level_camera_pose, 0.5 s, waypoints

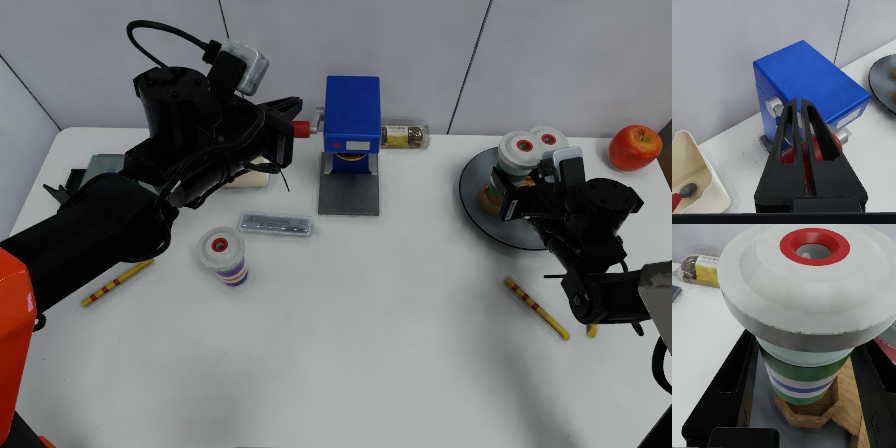R 281 543 418, -23 23 95, 97 0 23, 52. L -52 387 399, 57 26 78, 81 0 -59, 3. Camera 656, 0 86 50, 100 0 0
R570636354477523595597500523052 L487597350557526578581500441003

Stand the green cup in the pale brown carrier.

R573637356478523595597499523011 L487597350557526578581500441002
